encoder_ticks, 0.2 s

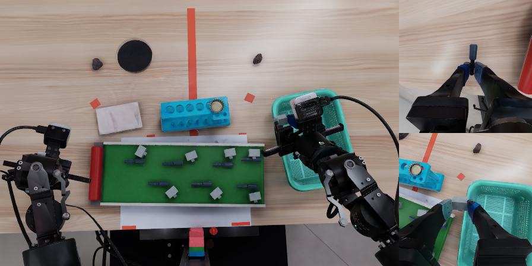R joints 5 56 -36 100 56 -9 -28, 301 -183 123, 61 27 -74, 30 -95 -10, 24. L joints 1 -16 -13 84 2 -25 78, 217 310 51, 7 23 -97, -23 -94 -24, 7. Camera 159 3 856, 16 -2 -99, -3 -100 1
2108,2683,1634,3182,2688,1944,1729,24,2064,1861,1899,3009,2066,1764,2935,7

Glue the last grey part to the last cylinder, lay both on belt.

2074,2622,1629,3179,2608,1930,1838,13,2127,1847,1874,3093,2007,1702,2891,0
